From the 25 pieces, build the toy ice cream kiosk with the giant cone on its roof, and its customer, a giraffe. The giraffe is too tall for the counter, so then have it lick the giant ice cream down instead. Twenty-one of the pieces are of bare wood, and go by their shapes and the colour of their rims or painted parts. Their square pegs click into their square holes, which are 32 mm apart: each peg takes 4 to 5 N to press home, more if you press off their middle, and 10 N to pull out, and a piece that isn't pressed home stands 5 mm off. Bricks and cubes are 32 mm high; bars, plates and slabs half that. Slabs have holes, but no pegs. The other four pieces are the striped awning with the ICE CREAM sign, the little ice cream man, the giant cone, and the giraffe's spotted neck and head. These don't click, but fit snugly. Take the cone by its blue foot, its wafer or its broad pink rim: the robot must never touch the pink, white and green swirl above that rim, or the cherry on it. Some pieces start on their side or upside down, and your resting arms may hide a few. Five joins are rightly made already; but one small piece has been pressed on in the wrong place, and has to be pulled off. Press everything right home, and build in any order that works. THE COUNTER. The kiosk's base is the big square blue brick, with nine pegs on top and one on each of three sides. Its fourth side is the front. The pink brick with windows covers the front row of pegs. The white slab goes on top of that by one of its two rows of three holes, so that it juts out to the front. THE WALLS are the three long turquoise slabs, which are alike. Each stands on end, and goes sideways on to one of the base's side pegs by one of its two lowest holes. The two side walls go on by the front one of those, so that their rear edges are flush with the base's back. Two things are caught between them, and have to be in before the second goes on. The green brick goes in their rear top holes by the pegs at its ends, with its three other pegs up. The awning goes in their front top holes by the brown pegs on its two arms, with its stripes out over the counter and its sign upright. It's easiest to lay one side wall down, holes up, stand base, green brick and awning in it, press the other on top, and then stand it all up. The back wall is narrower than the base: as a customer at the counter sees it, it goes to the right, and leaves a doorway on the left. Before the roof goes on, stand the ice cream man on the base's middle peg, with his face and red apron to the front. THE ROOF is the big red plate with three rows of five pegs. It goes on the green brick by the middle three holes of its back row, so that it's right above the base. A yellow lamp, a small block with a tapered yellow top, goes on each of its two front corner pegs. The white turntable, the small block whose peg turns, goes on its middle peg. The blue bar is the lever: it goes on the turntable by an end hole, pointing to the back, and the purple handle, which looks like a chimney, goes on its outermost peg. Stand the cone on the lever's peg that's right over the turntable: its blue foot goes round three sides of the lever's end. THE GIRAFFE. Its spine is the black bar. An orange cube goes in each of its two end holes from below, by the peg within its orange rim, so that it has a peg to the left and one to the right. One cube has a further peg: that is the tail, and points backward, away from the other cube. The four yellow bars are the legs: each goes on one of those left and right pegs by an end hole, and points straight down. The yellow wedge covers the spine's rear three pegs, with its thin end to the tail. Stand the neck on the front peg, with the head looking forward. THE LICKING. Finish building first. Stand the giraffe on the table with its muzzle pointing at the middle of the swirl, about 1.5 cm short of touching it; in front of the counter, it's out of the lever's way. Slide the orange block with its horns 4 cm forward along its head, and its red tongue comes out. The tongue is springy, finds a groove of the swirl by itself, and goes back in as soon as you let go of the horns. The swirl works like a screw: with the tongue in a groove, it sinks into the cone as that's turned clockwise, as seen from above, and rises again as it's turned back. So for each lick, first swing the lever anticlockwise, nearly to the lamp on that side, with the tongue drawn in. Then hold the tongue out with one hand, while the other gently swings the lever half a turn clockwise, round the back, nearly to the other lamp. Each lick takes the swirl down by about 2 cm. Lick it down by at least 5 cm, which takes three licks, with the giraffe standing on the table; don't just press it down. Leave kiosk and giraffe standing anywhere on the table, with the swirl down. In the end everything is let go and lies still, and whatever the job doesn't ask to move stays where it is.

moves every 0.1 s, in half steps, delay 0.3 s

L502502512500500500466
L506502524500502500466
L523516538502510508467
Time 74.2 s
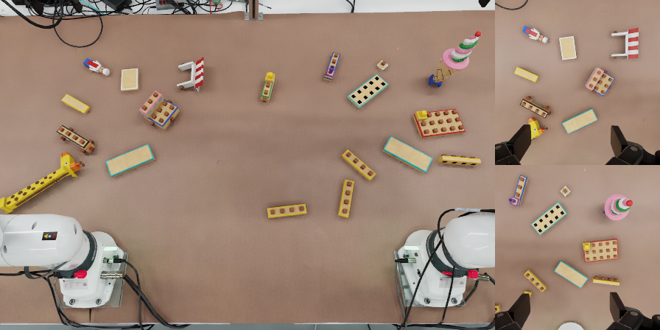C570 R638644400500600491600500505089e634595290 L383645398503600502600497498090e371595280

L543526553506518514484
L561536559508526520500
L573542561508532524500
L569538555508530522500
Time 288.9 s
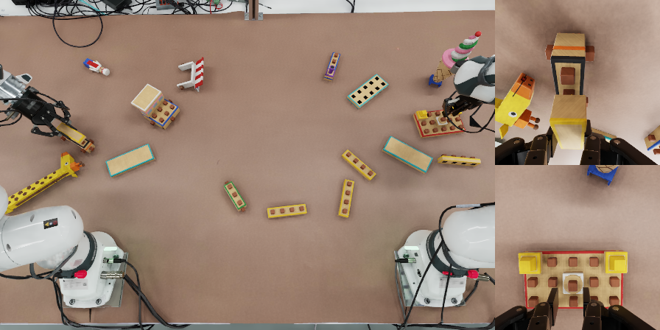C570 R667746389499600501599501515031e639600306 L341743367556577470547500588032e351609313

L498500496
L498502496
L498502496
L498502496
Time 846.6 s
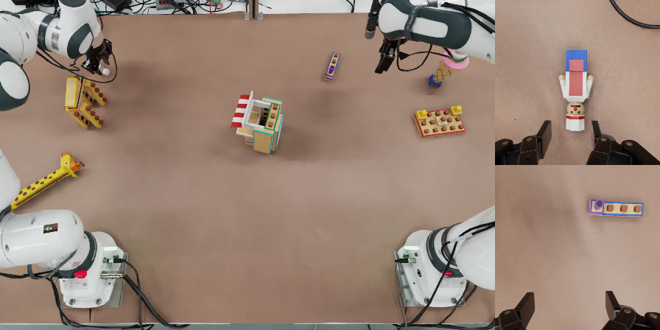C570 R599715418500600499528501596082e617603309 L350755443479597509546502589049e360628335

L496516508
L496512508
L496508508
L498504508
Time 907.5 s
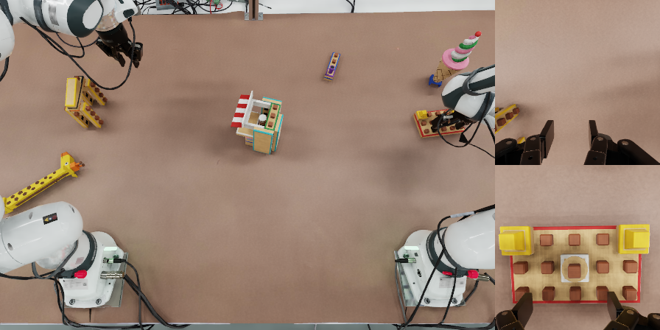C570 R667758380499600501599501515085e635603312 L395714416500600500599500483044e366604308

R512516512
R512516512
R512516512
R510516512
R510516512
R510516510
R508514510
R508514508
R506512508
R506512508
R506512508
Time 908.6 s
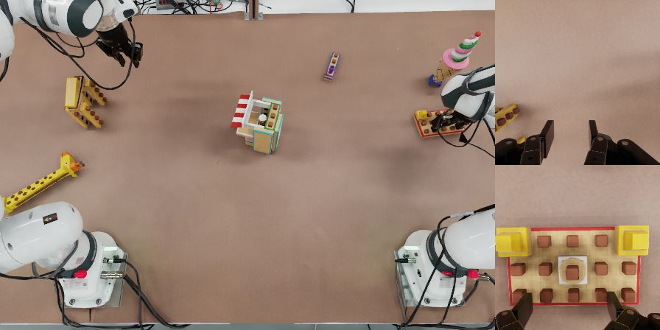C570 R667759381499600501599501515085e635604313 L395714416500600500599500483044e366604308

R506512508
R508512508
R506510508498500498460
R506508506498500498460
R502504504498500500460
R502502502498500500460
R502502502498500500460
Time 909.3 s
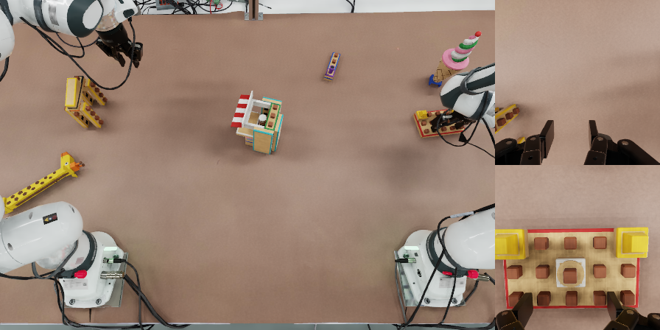C570 R668760381500600500599500515077e635604314 L395714416500600500599500483044e366604308

R502502502498500500460
R502502502
R502502502
hold
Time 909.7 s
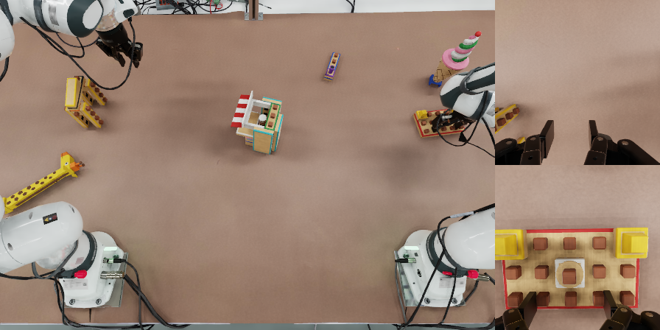C570 R668760382500600500599500515077e635605315 L395714416500600500599500483044e366604308

hold
hold
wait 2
R500502496
R500502496
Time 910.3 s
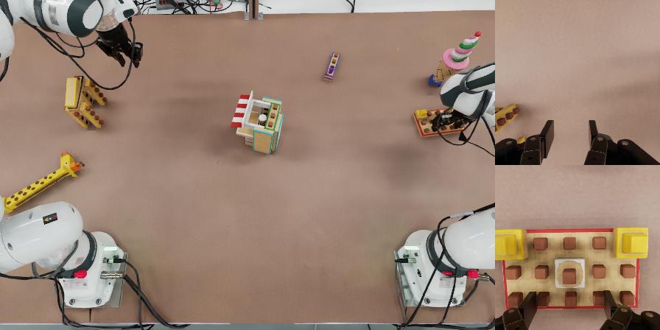C570 R668760382500600500599500515077e635605315 L395714416500600500599500483044e366604308

R500490500
R500476504
R486456518500498500490
R471436532500494498490
R445426545502490500490
R427422549504488500490
R417422549504486502490
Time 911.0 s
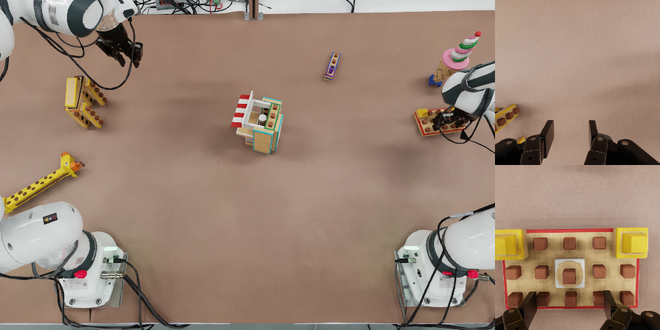C570 R668758384500600498599500517077e634604314 L395714416500600500599500483044e366604308

R439438531504490500490
R440442527504490500490
R438444527504490500490
R425440533502488500490
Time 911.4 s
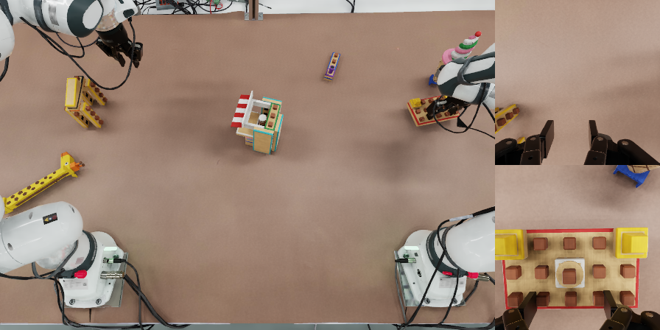C570 R658750392500600499597500525077e632603312 L395714416500600500599500483044e366604308

R438448525502492500490
R432446525504490500490
R428446525504490500490
R418440527504488500490
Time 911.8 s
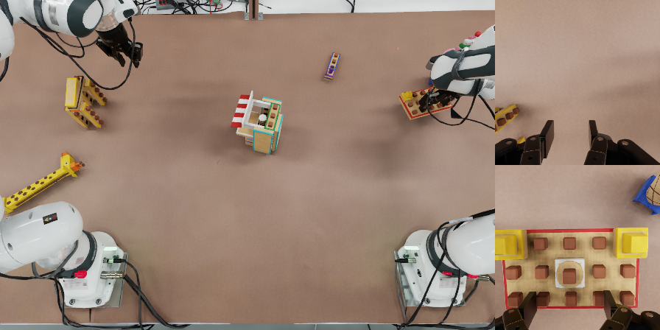C570 R650745397500600499595500531077e631602310 L395714416500600500599500483044e366604308

R434448519502492500490
R430446517502492500490
R428446515502490500490
R418442517504488500490
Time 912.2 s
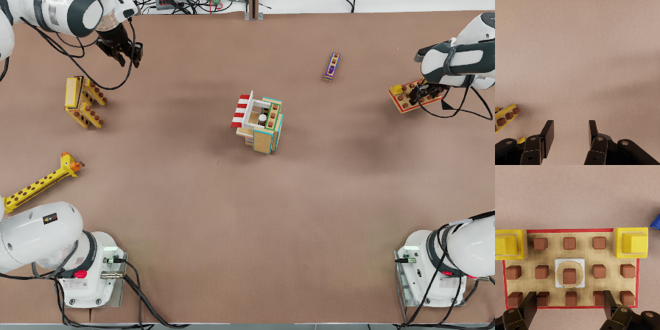C570 R640741402500600499593500537077e629602309 L395714416500600500599500483044e366604308

R436448511504492500490
R432448507504492500490
R428446505502490498490
R416442505502488498490
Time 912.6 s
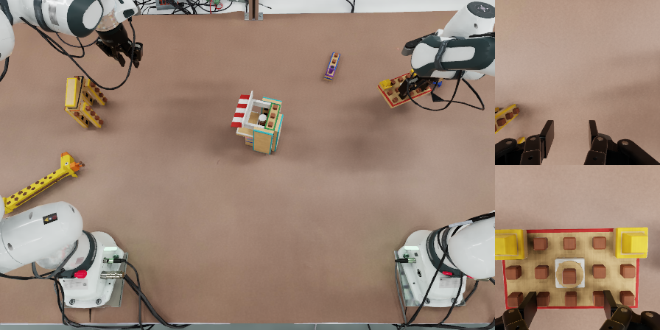C570 R629737405499600499590501543077e627602309 L395714416500600500599500483044e366604308

R432448503504492498490
R430448501504492498490
R428450497504490498490
R418446497504488498490
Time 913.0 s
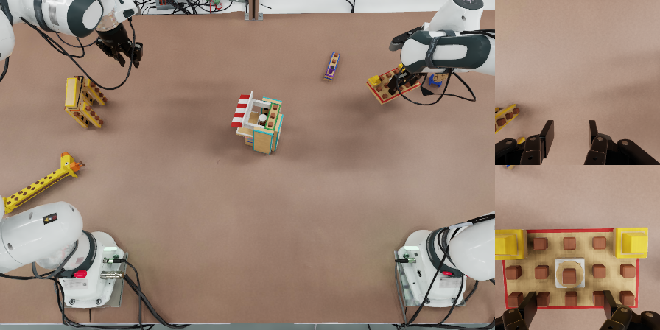C570 R618733407499600498587501549077e625601308 L395714416500600500599500483044e366604308

R436452495504492498490
R432450491504492498490
R430450489504490498490
R418446487504488498490
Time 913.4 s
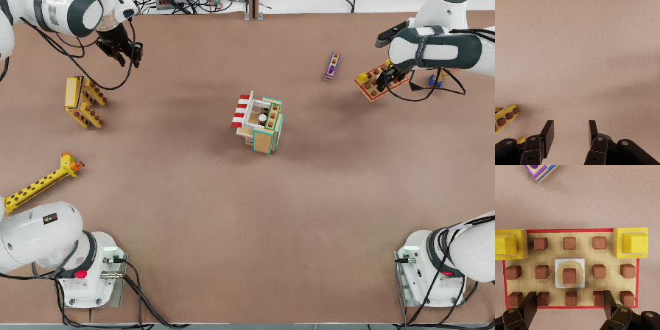C570 R607730408499600499584501554077e623601307 L395714416500600500599500483044e366604308

R436452487504492498490
R434452485504490498490
R432452481504490498490
R422448479504488498490
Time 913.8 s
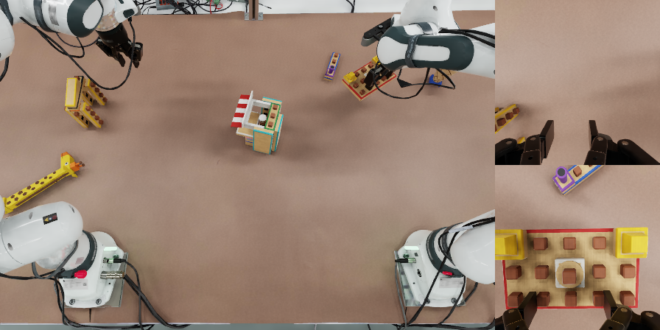C570 R596726407499600499580501559077e621601306 L395714416500600500599500483044e366604308

R438454481504492498490
R434452479504490498490
R432452479504490498490
R422450475504488498490
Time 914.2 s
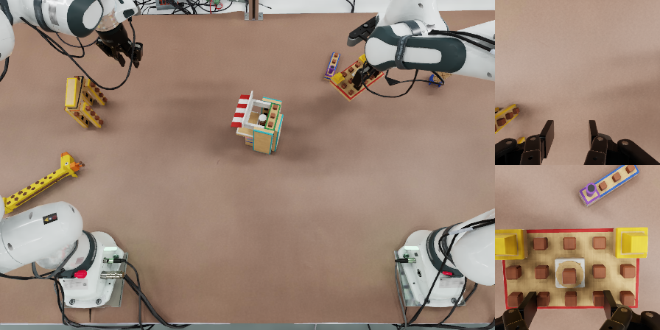C570 R585723405499600498576502565077e620601305 L395714416500600500599500483044e366604308

R440456479504492498490
R438456477504490498490
R436458475504488496490
R426456471506486496490
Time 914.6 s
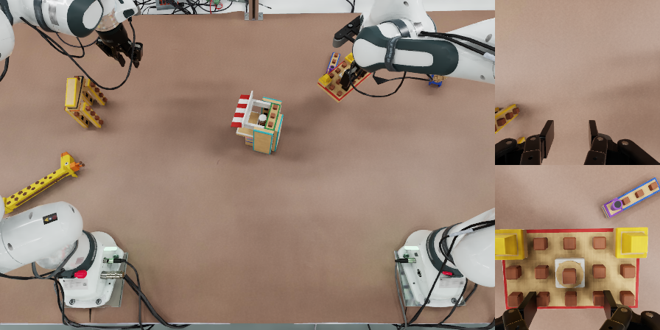C570 R574720402499600498572502570077e618601304 L395714416500600500599500483044e366604308

R442460477506490498490
R438462473506490498490
R438462469504488498490
R429460463504486496490
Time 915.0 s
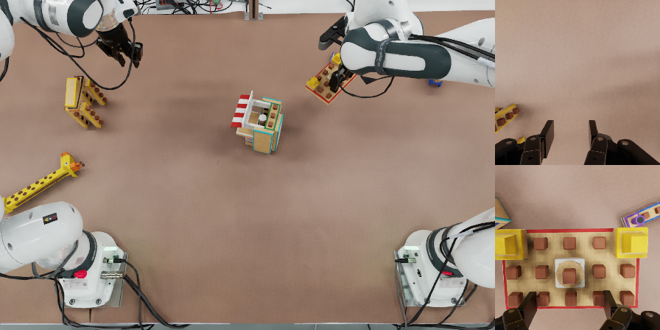C570 R563717399499600498566502575077e616601303 L395714416500600500599500483044e366604308

R444464471504488496490
R440466469506488496490
R439468467506486498490
R429466463506484498490
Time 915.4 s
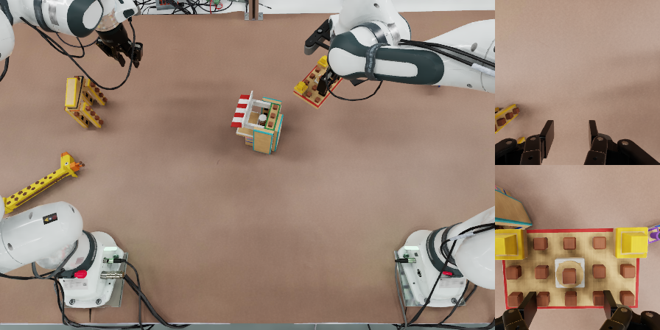C570 R553715394499600498560503580077e614601302 L395714416500600500599500483044e366604308

R444470471506488498490
R442470469506486496490
R441472465506484496490
R431472459504480498490
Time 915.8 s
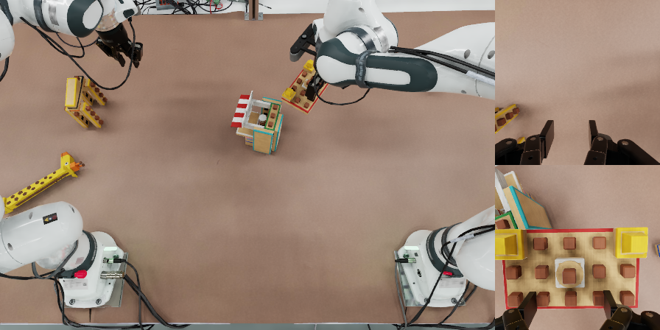C570 R543712388498600498553503585077e612601301 L395714416500600500599500483044e366604308

R444476469504484498490
R440478469506482498490
R438478469506478498490
R427478465506474498490
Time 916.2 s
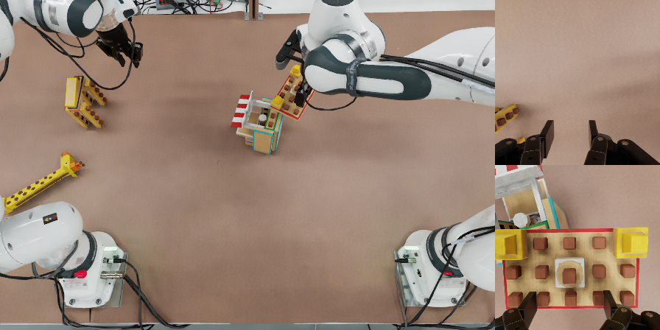C570 R534711382499600498546503589077e610601299 L395714416500600500599500483044e366604308

R442480473504480498490
R442484481504480498490
R446486491506480498490
R446488497506478498490
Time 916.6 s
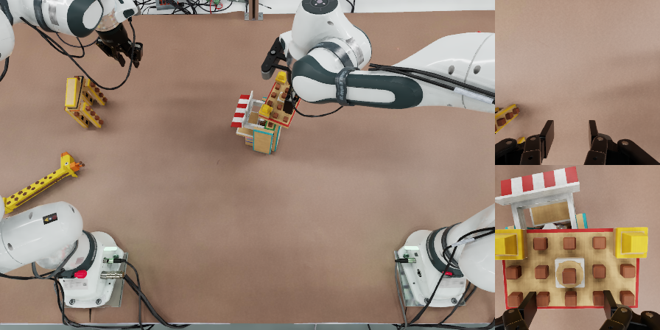C570 R524710376499600498537503593077e608602299 L395714416500600500599500483044e366604308

R456488499506484498490
R464496501506488498490
R472502504506492498490
R478504506504494498490
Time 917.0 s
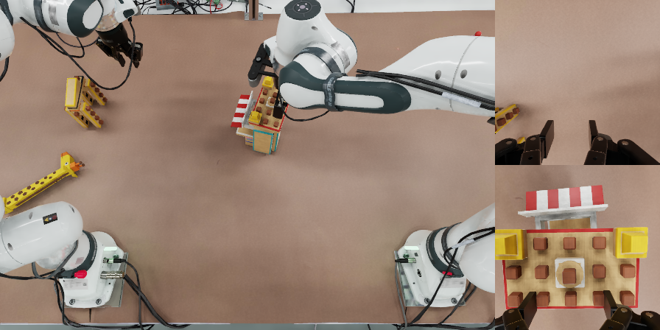C570 R517710374499600498529502596077e605604300 L395714416500600500599500483044e366604308

R480502506506494498490
R484496508506494500490
R488496506506496500490
R490496506506496500490
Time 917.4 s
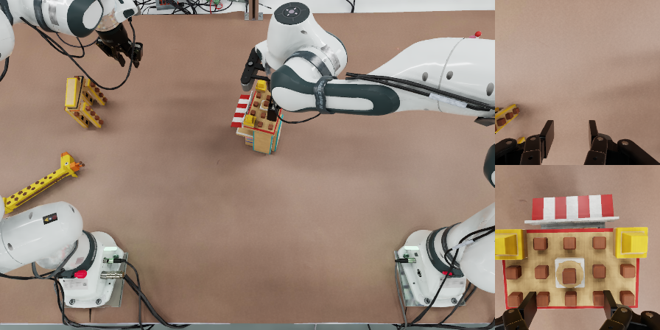C570 R514713373500600497527503596077e602606302 L395714416500600500599500483044e366604308

R492496506506496500490
R490496506508496502490
R490494508508496502490
R490492508508496502490
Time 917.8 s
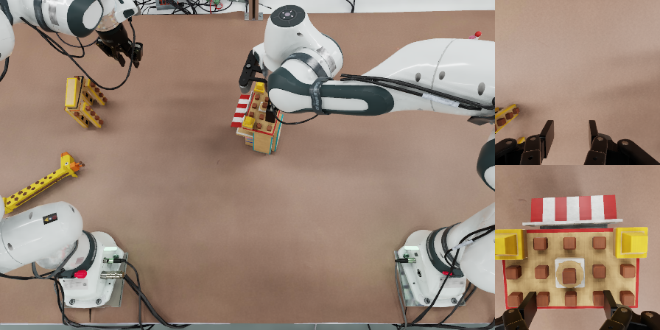C570 R513715373500600497526503596077e601606303 L395714416500600500599500483044e366604308

R492492506508496502490
R492490506508496502490
R492488506508496502490
R494486506508496502490
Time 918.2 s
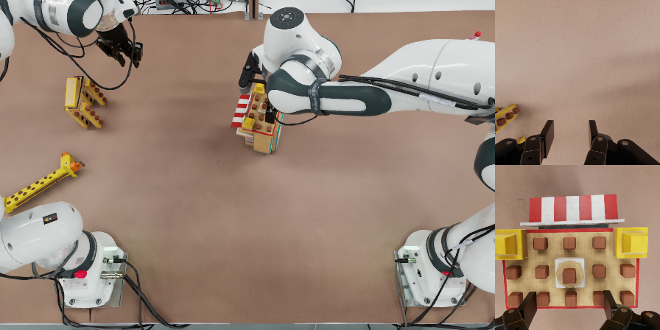C570 R513716373500600497526503596077e600607303 L395714416500600500599500483044e366604308

R494486506508496502490
R496486502506498500490
R496486502
R498488502
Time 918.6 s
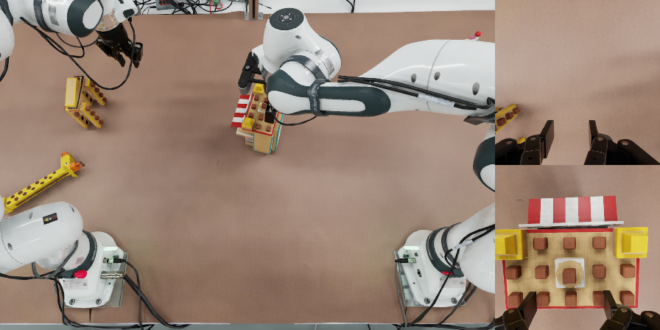C570 R512716374500600498526502597077e600607303 L395714416500600500599500483044e366604308

R498488502
R498488502
R498488504
R496490506504498502490
R496490504
R496492504
R498494504
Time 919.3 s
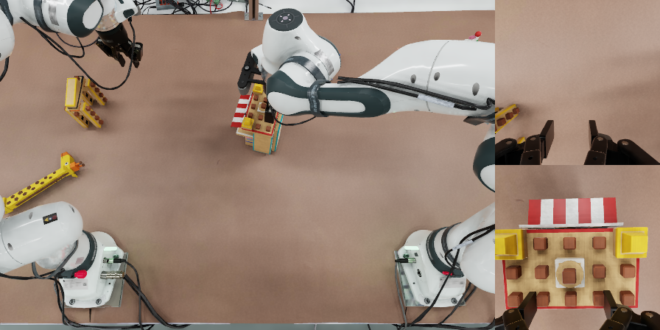C570 R512716374500600498525501597077e600607303 L395714416500600500599500483044e366604308

R498496502
R498496502
R498498502
hold
hold
hold
R498498502
R500500502
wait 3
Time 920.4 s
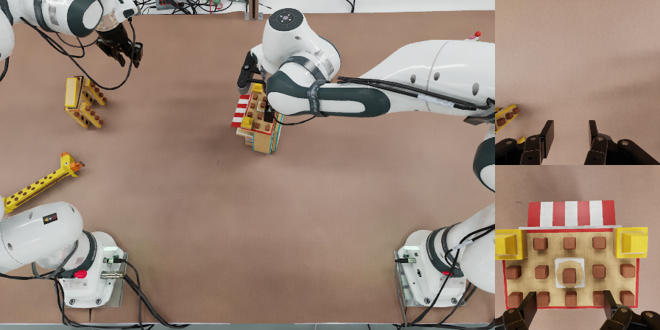C570 R512716374499600499525501597077e600607303 L395714416500600500599500483044e366604308

R502502500
hold
hold
hold
R500500498
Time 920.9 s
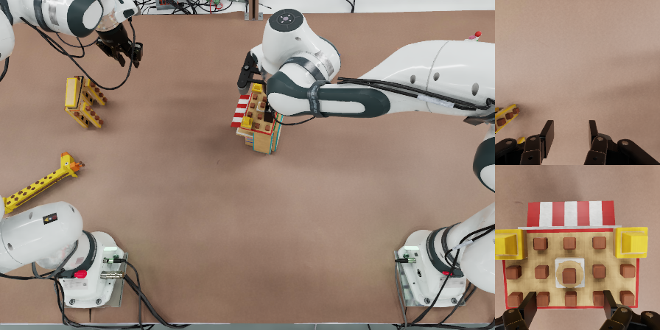C570 R512716375499600500525500597077e600607303 L395714416500600500599500483044e366604308

hold
R500500498
R500502498
hold
R500502498
R502504500
R502504500
R502506500
R500506500
R500508500
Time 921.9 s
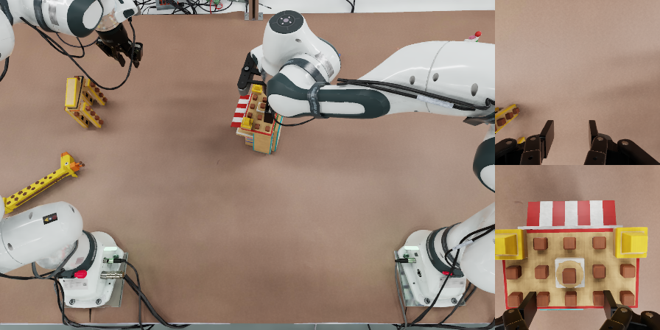C570 R512717374499600500524500597077e600607303 L395714416500600500599500483044e366604308

R500510500
R500512500
R500514500
R500514500
R500514500
R500514500
R500514500
R500514500
R500514500
R500514500
R500514500
R502506500
R502498500
R504494500
R504488500
R502484500
R502480500
R502478498
R502476498
R502476498
R502476498
R504478498
R502478498
R504482498
R504486498
R504490498
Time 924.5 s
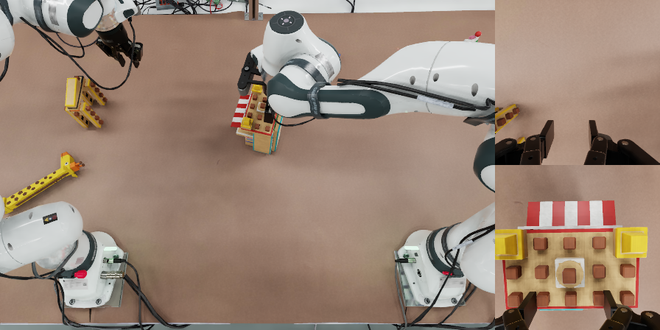C570 R512716375499600500524500597077e600607303 L395714416500600500599500483044e366604308

R504490498
R504492498
R504492498
R504494498
R504494498
R504496498
R504496498
R504498498
R504498498
R504498498
R504498498
R504500498
R504500498
R504500498
R504500498
R504502498
R504502498
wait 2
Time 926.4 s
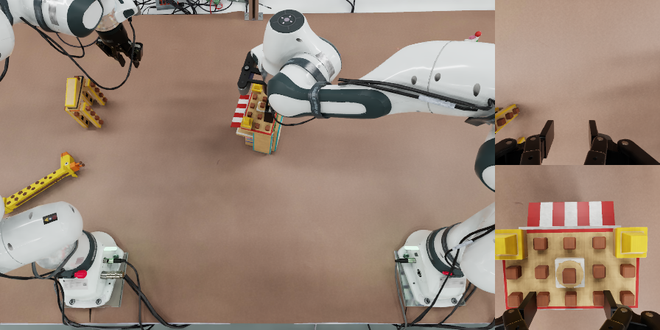C570 R512716374499600500524500597077e600607303 L395714416500600500599500483044e366604308

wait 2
R502502500
hold
R500504500
R500504500
R500506502
R500508502
R500510502
R498510502
R498512504
R496512504
R496512504
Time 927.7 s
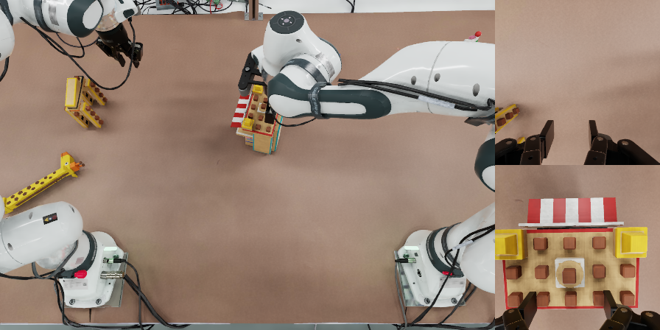C570 R513717374500600499524501597077e600607303 L395714416500600500599500483044e366604308

R496516504
R496516504
R496516504
R496516504
R496514504
R496514504
R498514502
R498508502
hold
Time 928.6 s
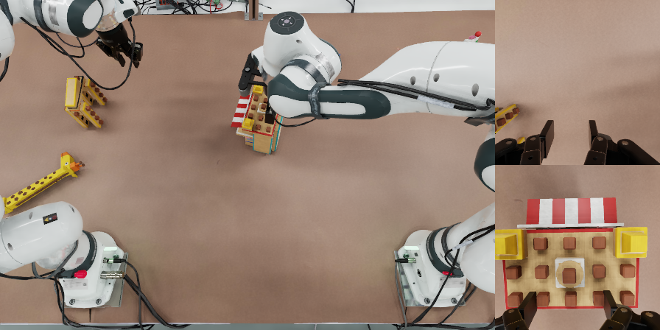C570 R512718374499600500524500597077e600607303 L395714416500600500599500483044e366604308

hold
R498508500
R498514500
R498520500
R498526500
R498532500
R498536500
R498542500
R498546500
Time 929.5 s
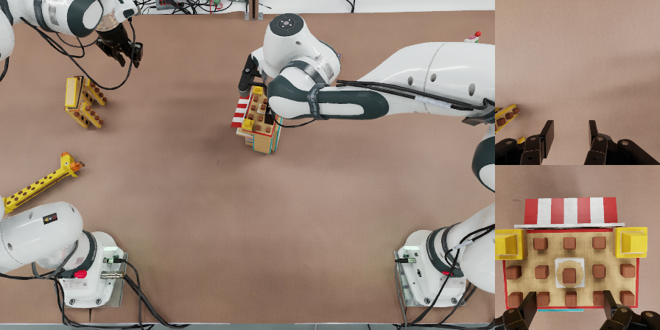C570 R512719374499600500524500597077e600607304 L395714416500600500599500483044e366604308

R498552500
R498556500
R498554500
R498548500
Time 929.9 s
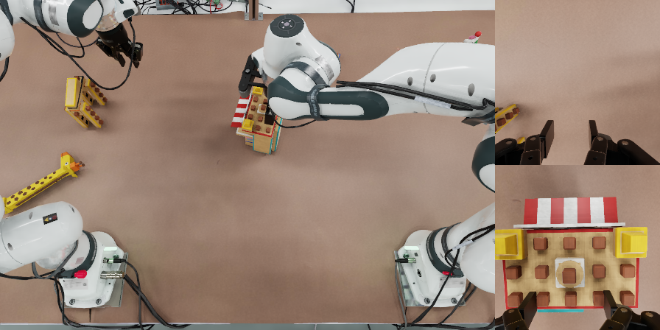C570 R512719374499600500524500597077e600607304 L395714416500600500599500483044e366604308

R498548500
R498548500
R498548500
R498548500
R498548500
R498548500
R498534500
R500520500
R500506500
R500492500500500500490
R500492500500500500514
R500492500500500500508
R500492500500500500508
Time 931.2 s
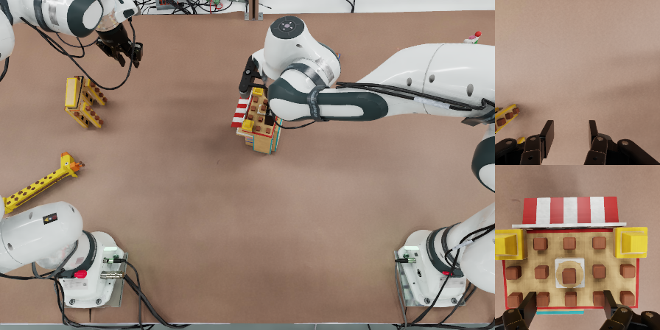C570 R512720374499600500524500597077e600607304 L395714416500600500599500483044e366604308

R500492500500500500505
R500492500
R500492500
R500492500
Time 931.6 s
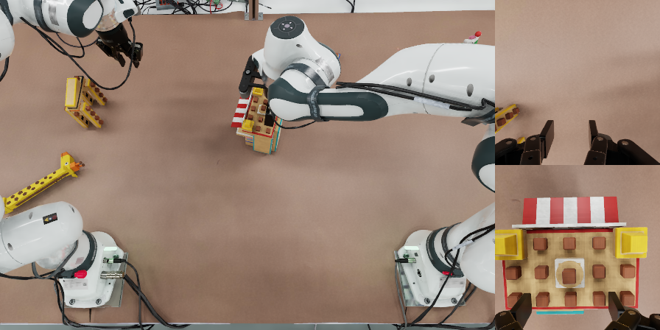C570 R512720374499600500524500597085e600607304 L395714416500600500599500483044e366604308

R500494498
R502496498
R504496496
R504498496
